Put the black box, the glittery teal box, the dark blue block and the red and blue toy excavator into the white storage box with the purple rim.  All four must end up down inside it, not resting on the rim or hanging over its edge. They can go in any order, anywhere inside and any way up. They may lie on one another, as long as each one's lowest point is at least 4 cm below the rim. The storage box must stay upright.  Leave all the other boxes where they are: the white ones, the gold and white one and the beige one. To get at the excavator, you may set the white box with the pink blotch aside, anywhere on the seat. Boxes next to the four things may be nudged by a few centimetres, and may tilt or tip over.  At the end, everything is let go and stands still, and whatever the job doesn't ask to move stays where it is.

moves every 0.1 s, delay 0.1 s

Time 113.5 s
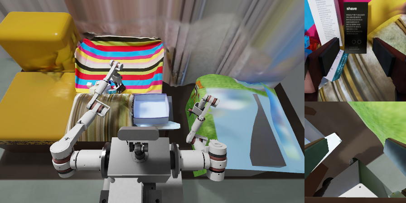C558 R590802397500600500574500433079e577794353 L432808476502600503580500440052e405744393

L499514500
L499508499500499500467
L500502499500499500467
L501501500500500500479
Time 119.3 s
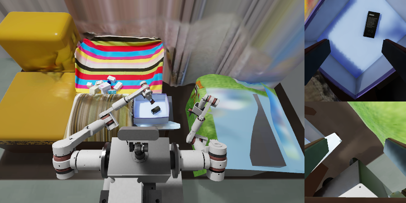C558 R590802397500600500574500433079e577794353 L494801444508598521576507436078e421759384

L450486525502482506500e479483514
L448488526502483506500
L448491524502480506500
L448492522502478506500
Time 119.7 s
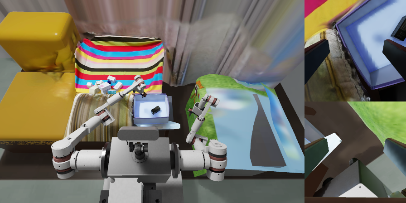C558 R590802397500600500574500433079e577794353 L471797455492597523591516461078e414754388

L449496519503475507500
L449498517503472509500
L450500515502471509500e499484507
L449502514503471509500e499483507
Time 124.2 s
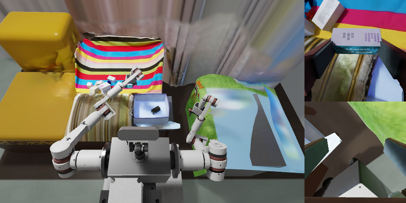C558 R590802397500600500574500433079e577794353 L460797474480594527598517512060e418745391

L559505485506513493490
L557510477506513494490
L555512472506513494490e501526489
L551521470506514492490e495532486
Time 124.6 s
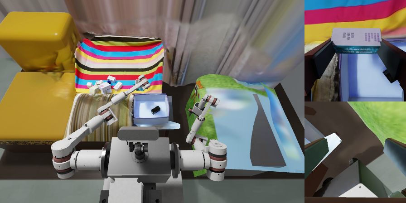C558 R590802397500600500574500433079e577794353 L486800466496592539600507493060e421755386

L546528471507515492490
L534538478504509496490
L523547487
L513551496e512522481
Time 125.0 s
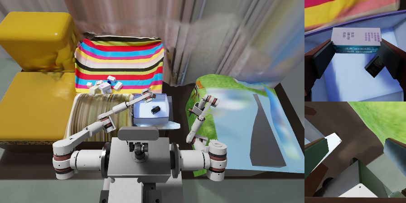C558 R589802397500600500574500433079e577794353 L501815457509589545598501480060e421767379

L505553501e510523480
L503549502
L501545503
L500532502
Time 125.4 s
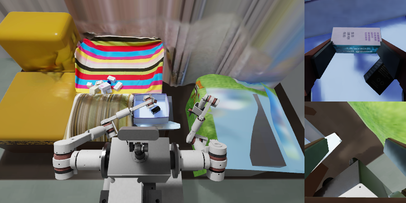C558 R590802397500600500574500433079e577794353 L503836459509589545598500480060e424774373

L499523500e505509490
L500519500e506509490
L501518499
L500510499499500500519
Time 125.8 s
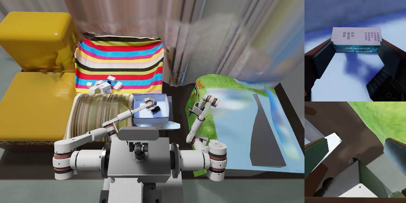C558 R590802397500600500574500433079e577794353 L503844460509589545598501480060e426776371

L500502499500500500519
L500500500500500500515
hold
hold
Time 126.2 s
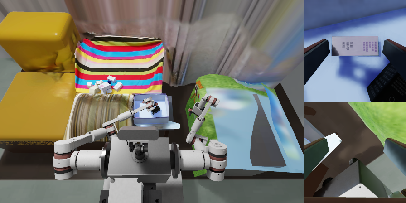C558 R590802397500600500574500433079e577794353 L503845459509589544598501480078e426776370

hold
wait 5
L499483497
L499467495500501500500
L499453494
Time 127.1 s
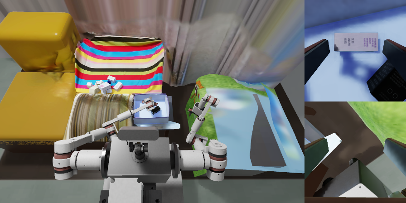C558 R590802397500600500574500433079e577794353 L504838457509589544598500479078e426775371

L499443491500502499500
L494441495
L490442498500501499500
L479447507498504499500
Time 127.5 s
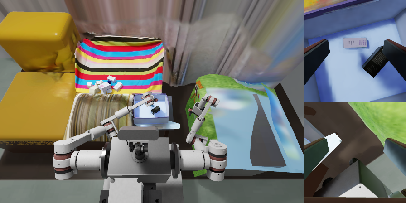C558 R590802397500600500574500433079e577794353 L501814454511590543597499477078e422771376

L469452516497507498500
L459463524496507498500
L454473529496507499500
L449477529497506498500e458477520
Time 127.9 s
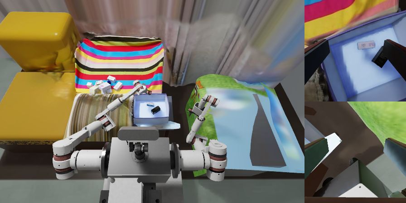C558 R590802397500600500574500433079e577794353 L485798463518592535594496465078e411763383

L446480526497506498500e456479516
L442485521496506499500
L442486519496506499500
L441488515496507499500
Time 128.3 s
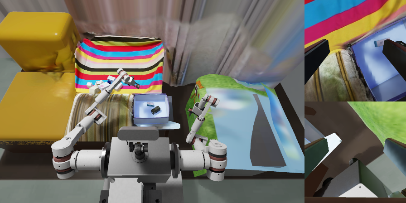C558 R590802397500600500574500433079e577794353 L462791472523593527589491455078e395756389

L440491512495508498500
L440493509495508498500
L438494507495507498500
L439494507496507499500
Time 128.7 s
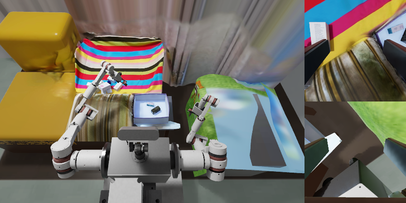C558 R590802397500600500574500433079e577794353 L436789475529594516581485444078e381748390

L439494507496507499500e479484501
L440495506496507498500e483481502
L441494505496506498500
L446497505495507499500
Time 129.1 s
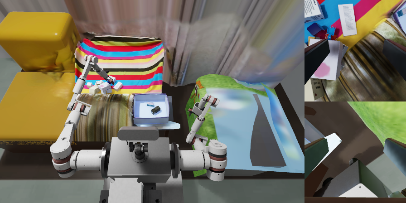C558 R590802397500600500574500433079e577794353 L410787478532595507574480436078e373739391

L451500505495507499500
L469512504497504499500
L485526502
L498529500e503516498
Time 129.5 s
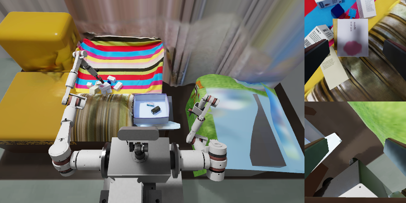C558 R590802397500600500574500433079e577794353 L395792479533594500569476432078e370729393

L506527500
L506515500
L501503499e499506498
hold
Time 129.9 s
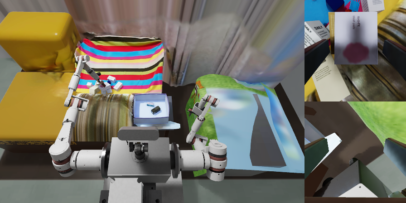C558 R590802397500600500574500433079e577794353 L397799479533594500569475432078e372733393

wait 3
L501504500
L502507500499499500500
L503510500
L504510500
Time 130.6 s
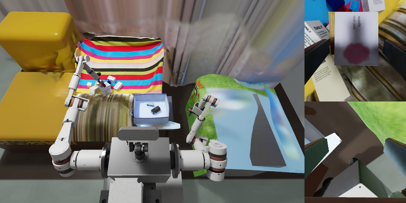C558 R590802397500600500574500433079e577794353 L397801480533594500570475433078e373733393

L504510499
L503509500
L502505500500500500467
L501502499500500500467
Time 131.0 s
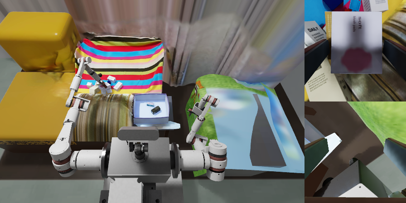C558 R590802397500600500574500433079e577794353 L399804479533594499570475433069e373735393

L500500500500500500477
L500500500500500500482
L500500500500500500482
L500501500500500500482
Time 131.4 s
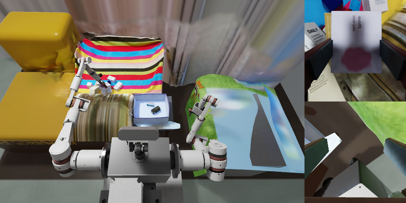C558 R590802397500600500574500433079e577794353 L399804480534594500569475432064e374733393

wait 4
L500485503
L500470506
L496470515502497501490
L493474524504495501490
L490484529508485502490
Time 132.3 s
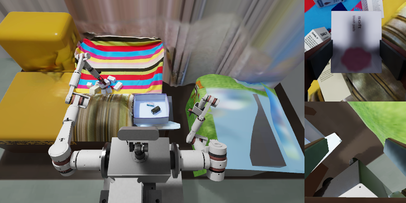C558 R590802397500600500574500433079e577794353 L397795485533595503572477435064e374729394

L488494530511475504490e477554486
L484502535514475505490
L480506540514474505490
L482507536514474505490
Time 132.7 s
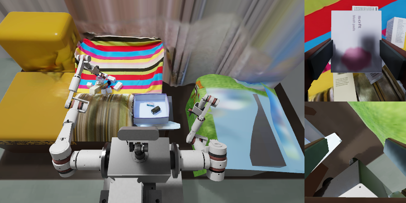C558 R590802397500600500574500433079e577794353 L390793502519593533594493467064e372739391

L485509532514474505490
L489522529508484503490
L493532527502495501490
L496535518
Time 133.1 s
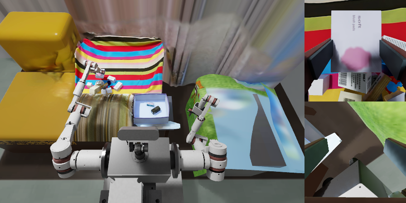C558 R590802397500600500574500433079e577794353 L384801516504588548600501491064e374746390

L498538510
L501529506
L501519503
L501515502
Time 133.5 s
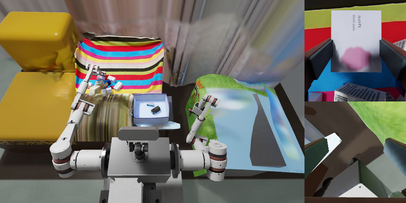C558 R590802397500600500574500433079e577794353 L383814519503588548600501492064e380742392

L501515500
L501509500500500500515
L501502500500500500515
L500500500500500500512
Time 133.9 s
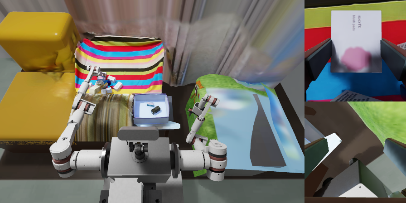C558 R590802397500600500574500433079e577794353 L384817520503588548600501492075e381742393

hold
hold
hold
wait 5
L500484494
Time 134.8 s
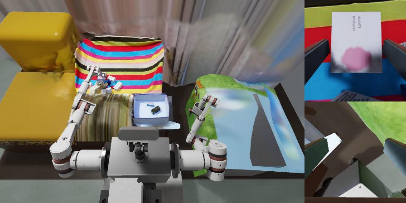C558 R590802397500600500574500433079e577794353 L384817520503588548600501492077e380743392

L500467488
L508459481
L513454475499500500500
L524467474491502501481
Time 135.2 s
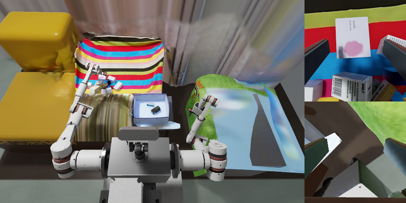C558 R589802397500600500574500433079e577794353 L388801511504588546600501491077e377745391

L533479475484504502481
L534487480483504502471
L532492484485504501484
L525503490492502500491
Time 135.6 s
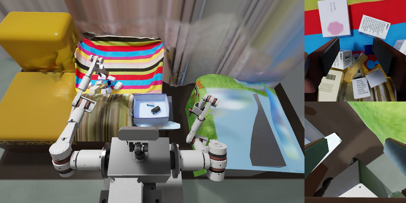C558 R589802397500600500574500433079e577794353 L400796501503597523599501486043e385735395

L519512496
L509511497
L503504498
hold
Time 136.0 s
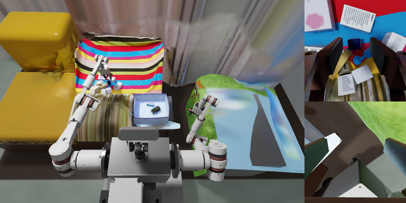C558 R589802397500600500574500433079e577794353 L406800499503598521599500485042e390732396

hold
hold
L498514502
L497528503
L498527501
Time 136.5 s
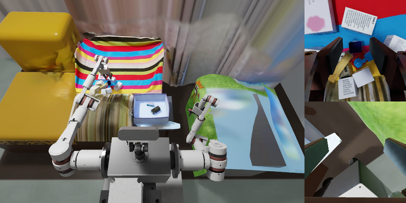C558 R589802397500600500574500433079e577794353 L404804501503597522599500486042e390733396

L500523499e507502500
L500516498
L501511497e501506499
L500506496499500501494
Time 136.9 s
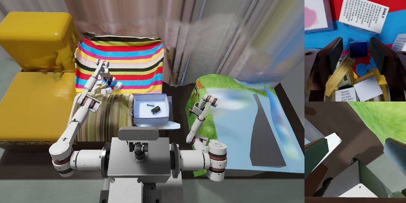C558 R589802397500600500574500433079e577794353 L405812500503598522599500486042e391735396

L499502496499499501494
L500500498500500500469
L500500499500500500473
L500500500500500500482
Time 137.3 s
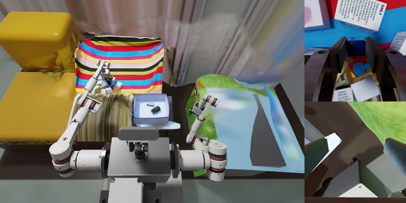C558 R589802397500600500574500433079e577794353 L405812499503598522599501486028e391737395

L500500500500500500482
L500500500500500500482
hold
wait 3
L501484502
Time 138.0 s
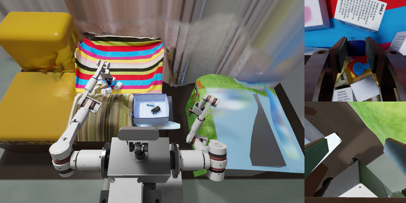C558 R589802397500600500574500433079e577794353 L405812499502598521599501486028e392736395

L503468504
L516465503
L527467501
L542480495501502500490
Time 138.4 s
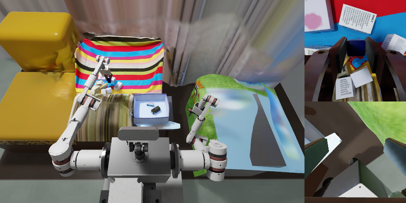C558 R589802397500600500574500433079e577794353 L410799500502598521599501487028e395732396

L553492489501504500490
L559498487500505499490
L559500486500504499490
L560498486500503500490
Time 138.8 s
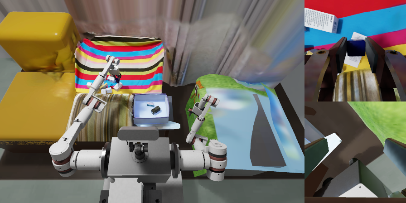C558 R589802397500600500574500433079e577794353 L434797494504598522598500481028e404734396

L560499485500503500490
L559499481500504500490
L557500476500504500490
L554502470500504500490
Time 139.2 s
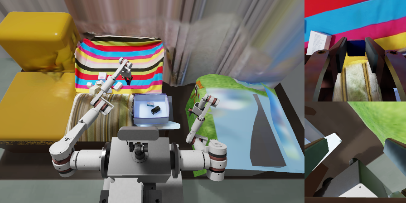C558 R589802397500600500574500433079e577794353 L459796486504598521597501477028e415738393

L551504465500504500490
L545507457500504500490
L539509452500504499490
L533515450500505499490e494532489
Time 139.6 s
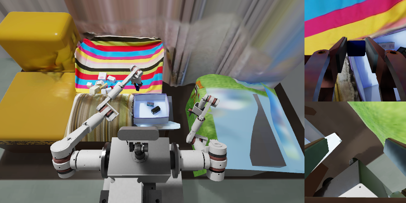C558 R589802397500600500574500433079e577794353 L478798468506598521596501471028e421749388

L529520449500505500490e490528490
L522531460500504501490
L516542471
L510547484
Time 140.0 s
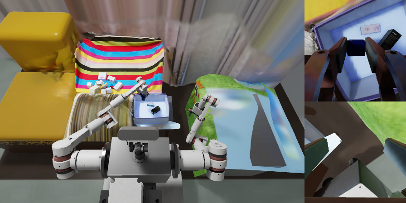C558 R589802397500600500574500433079e577794353 L489810451507598521594501466028e420761383

L504552495e493516492
L501548499e493511495
L500542502
L500531501
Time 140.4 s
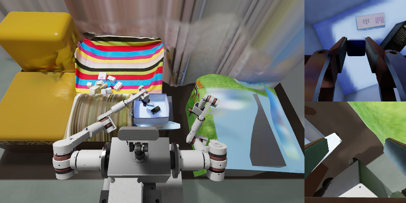C558 R589802397500600500574500433079e577794353 L491830451507598521594500466028e419768379

L499521500
L500518500
L500518499
L500510499500501500519
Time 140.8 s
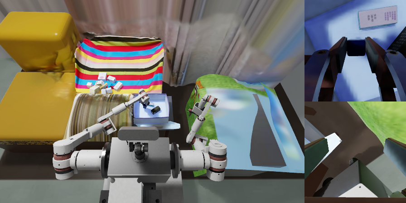C558 R589802397500600500574500433079e577794353 L490839451507598521594501467028e419770378

L500502499500501500519
L500500500500500500515
hold
hold
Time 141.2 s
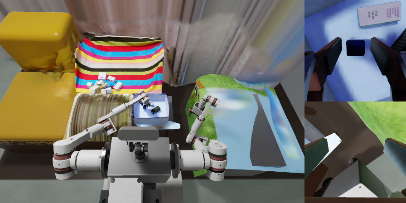C558 R589802397500600500574500433079e577794353 L490840451507598521594501466045e419770377

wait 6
L499484499
L499468497
L499455498500501500500
L498445498500502500500
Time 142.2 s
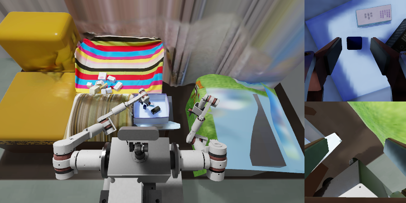C558 R589802397500600500574500433079e577794353 L490828449506598520594501465045e418767380

L492444505500502500500
L488445513500502500500
L480454525500507500496
L474463534500511501500
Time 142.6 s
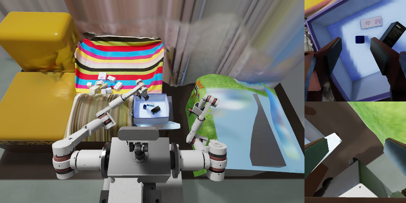C558 R589802397500600500574500433079e577794353 L485806453508598519591501458045e415757386

L466472539500510502493e480461521
L462479542500509502495e480462518
L454485538500508502495
L452488532500509502500
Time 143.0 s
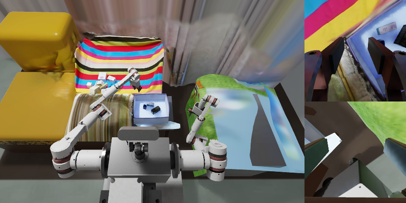C558 R589802397500600500574500433079e577794353 L469797470508598517583503444037e408743393

L449491528499510502500
L447494524499511502500
L444496521499511502500
L444497517499510502500
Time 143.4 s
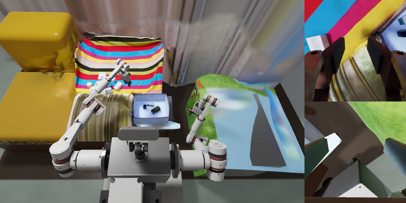C558 R589802397500600500574500433079e577794353 L446795480507599513571504430036e398736396

L444497516499509502500e482494501
L443498516499510501500e486492501
L447502516499511501500
L447506515499511502500
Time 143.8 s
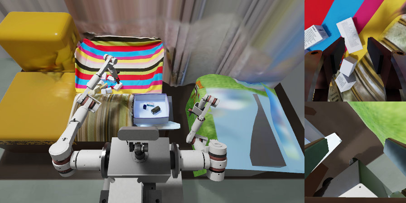C558 R589802397500600500574500433079e577794353 L422795487507599511558505419036e391731397

L464511511500505501500
L482517507
L493511503e506499500
L499503500e506499500
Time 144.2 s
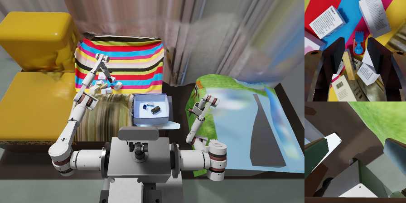C558 R589802397500600500574500433079e577794353 L410800491506599511555505417036e389727397

hold
hold
hold
L501511499499501500500
L501522498
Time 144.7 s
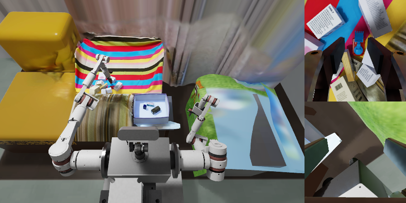C558 R589802397500600500574500433079e577794353 L411801491506599510554505416036e390728397

L501520498500501500500
L501516499
L500514499
L500513499
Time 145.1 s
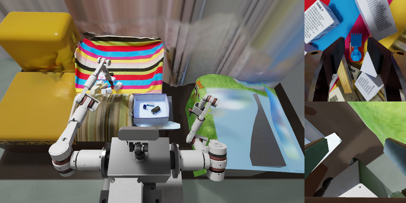C558 R589802397500600500574500433079e577794353 L412809491507599510553505416036e391731397

L500513499
L500512499
L500507500500500500469
L500502500500500500469
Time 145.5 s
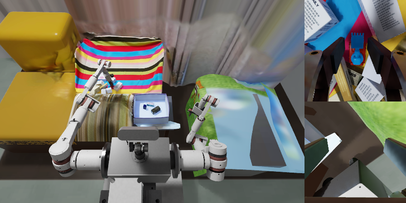C558 R589802397500600500574500433079e577794353 L411813491507599510554505416024e391733396

L500500500500500500482
L500500500500500500488
L500500500500500500487
L500500500500500500487
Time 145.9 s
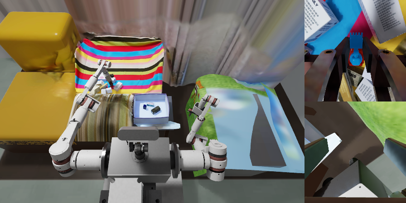C558 R589802397500600500574500433079e577794353 L411813491507599510553505416019e391732396

L500500500500500500487
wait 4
L501484502
L502469504
L514465502
L525466499
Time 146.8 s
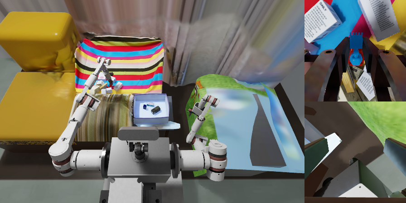C558 R589802397500600500574500433079e577794353 L413804491506599510554505416019e393729397

L539479492
L550491486
L555497483500500500490e524519496
L556499481e529518496
